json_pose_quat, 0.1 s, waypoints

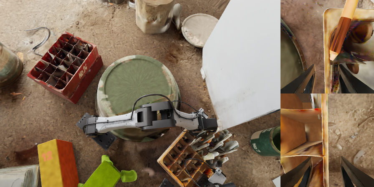R 154 -343 102, 26 -4 -97, -13 -99 1, 53. L 360 -129 109, 26 -4 -96, -12 -99 1, 43. Camera 37 -4 1055, 30 23 -93, 61 -79 0
{"right": {"position": [0.154, -0.343, 0.102], "rotation": [0.013, 0.989, -0.063, 0.131], "gripper": 0.053}, "left": {"position": [0.360, -0.129, 0.109], "rotation": [0.014, 0.989, -0.060, 0.135], "gripper": 0.043}}

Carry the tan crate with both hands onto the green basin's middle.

{"right": {"rotation": [0.014, 0.989, -0.061, 0.134], "gripper": 0.052}, "left": {"position": [0.361, -0.131, 0.108], "rotation": [0.013, 0.989, -0.064, 0.134], "gripper": 0.044}}
